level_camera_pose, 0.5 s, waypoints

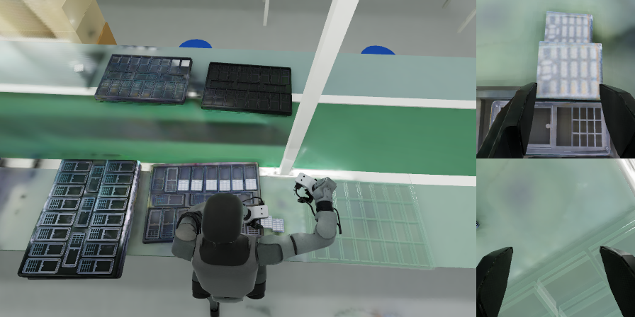R 299 1055 432, -27 94 19, 61 1 79, 68. L 119 1111 330, 66 75 -3, -1 -3 -100, 51. Camera 1167, 1 87 50, 100 -2 0
R575764358473594519561501579068 L530778333566575497499497400051

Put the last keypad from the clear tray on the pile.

L544783332565576497497498400040
